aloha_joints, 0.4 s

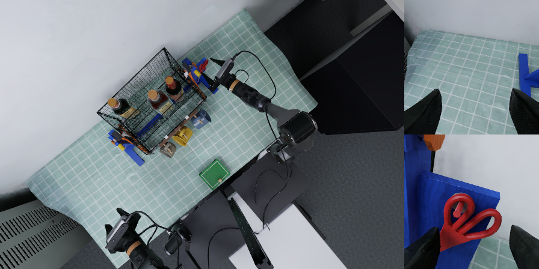R joints -4 104 -46 -19 -40 -5, 486 -263 151, 94 18 -28, 26 -93 25, 63. L joints 10 42 -47 5 42 -6, 238 357 301, 79 26 -56, 27 -96 -5, 59. Camera 252 -44 1085, 3 -2 -100, -63 -78 0
[0.182, 0.736, -0.819, 0.092, 0.739, -0.107, 0.59, -0.063, 1.808, -0.797, -0.332, -0.704, -0.083, 0.63]

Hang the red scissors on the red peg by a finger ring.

[0.182, 0.736, -0.819, 0.092, 0.739, -0.107, 0.60, -0.090, 1.683, -0.699, -0.381, -0.717, -0.051, 0.64]
